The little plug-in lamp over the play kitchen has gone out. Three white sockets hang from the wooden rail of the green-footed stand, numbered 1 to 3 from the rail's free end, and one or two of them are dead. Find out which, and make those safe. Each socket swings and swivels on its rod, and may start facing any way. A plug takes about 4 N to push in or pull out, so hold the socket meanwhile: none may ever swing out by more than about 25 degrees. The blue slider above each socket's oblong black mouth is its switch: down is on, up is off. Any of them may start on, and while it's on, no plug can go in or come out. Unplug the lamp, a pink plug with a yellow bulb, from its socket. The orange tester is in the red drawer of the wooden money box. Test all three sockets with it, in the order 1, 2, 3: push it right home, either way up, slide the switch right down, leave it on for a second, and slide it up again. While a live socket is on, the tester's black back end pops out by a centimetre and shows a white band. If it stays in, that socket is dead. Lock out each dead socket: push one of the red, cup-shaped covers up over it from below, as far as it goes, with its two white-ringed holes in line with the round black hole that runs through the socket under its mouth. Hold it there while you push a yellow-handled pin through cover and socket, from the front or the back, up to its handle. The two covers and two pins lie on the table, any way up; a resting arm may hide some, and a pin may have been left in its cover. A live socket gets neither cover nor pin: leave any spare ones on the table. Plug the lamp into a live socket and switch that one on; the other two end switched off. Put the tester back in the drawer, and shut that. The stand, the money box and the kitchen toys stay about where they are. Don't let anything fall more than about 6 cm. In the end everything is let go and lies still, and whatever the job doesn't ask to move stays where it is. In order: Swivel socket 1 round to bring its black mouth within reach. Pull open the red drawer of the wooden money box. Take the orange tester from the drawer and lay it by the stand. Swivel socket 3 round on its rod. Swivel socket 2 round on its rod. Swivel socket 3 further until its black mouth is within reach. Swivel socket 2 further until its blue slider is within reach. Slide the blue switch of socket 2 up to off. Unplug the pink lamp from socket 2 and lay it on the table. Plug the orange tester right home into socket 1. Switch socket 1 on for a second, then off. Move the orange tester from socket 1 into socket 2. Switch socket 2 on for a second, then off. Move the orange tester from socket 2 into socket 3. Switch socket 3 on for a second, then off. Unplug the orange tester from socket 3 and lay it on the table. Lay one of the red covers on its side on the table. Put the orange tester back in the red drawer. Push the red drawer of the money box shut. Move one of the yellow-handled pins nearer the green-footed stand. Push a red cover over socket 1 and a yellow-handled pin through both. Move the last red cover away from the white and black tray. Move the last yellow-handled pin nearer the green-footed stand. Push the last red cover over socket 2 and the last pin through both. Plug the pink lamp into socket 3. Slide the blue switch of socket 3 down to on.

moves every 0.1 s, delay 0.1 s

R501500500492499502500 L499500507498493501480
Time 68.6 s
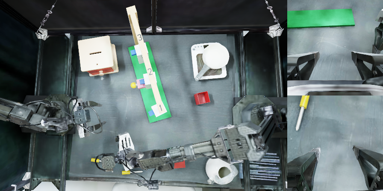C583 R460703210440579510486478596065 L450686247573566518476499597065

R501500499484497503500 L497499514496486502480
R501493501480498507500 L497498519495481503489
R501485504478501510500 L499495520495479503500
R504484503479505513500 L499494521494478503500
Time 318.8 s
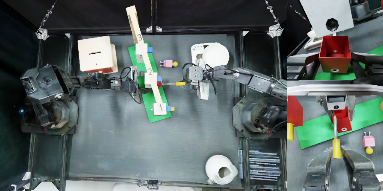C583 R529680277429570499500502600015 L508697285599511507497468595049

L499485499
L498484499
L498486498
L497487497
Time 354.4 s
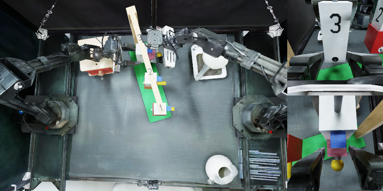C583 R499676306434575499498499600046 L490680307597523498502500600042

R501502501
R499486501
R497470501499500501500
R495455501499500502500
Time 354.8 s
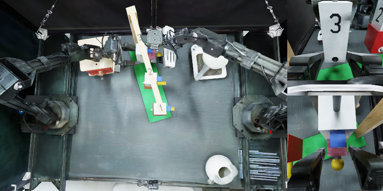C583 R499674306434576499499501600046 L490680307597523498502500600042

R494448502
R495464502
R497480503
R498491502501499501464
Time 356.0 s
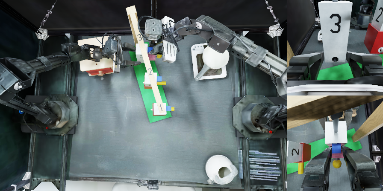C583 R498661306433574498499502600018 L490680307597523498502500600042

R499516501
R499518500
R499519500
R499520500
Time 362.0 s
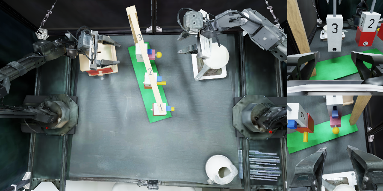C583 R524653306432574498499502600040 L469670308597524497503500600064

hold
hold
hold
hold
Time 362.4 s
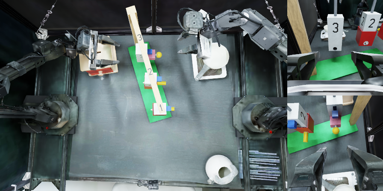C583 R524653306432574498499502600040 L469670308597524498502500600064

hold
hold
hold
hold
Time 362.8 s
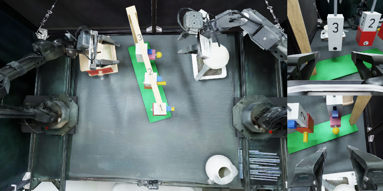C583 R524653306432574498499502600040 L469670308597524498502500600064

hold
hold
hold
hold
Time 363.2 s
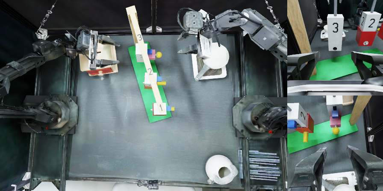C583 R524653306432574498499502600040 L469670308597524498502500600064

hold
hold
hold
hold
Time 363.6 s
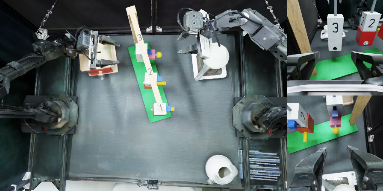C583 R524653306432574498499502600040 L469670308597524498502500600064

done
